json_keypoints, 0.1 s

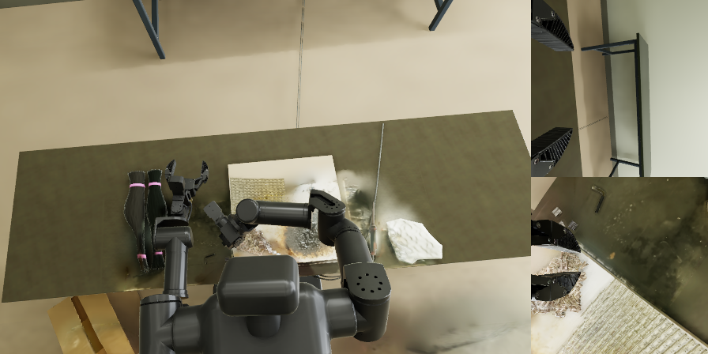R 263 89 58, 0 0 -100, 56 -83 0, 29. L 585 236 138, 95 -14 -28, -15 -99 -2, 105. Camera 54 -21 1411, 32 -2 -95, -11 -99 -2
{"right": {"points": [262.7, 89.3, 177.6, 249.5, 109.7, 57.5, 277.0, 69.0, 57.6]}, "left": {"points": [471.1, 252.7, 171.4, 575.9, 174.3, 137.2, 594.5, 298.1, 139.3]}}

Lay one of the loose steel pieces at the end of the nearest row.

{"right": {"points": [261.8, 89.5, 175.8, 248.1, 110.1, 55.8, 276.2, 68.8, 55.9]}}
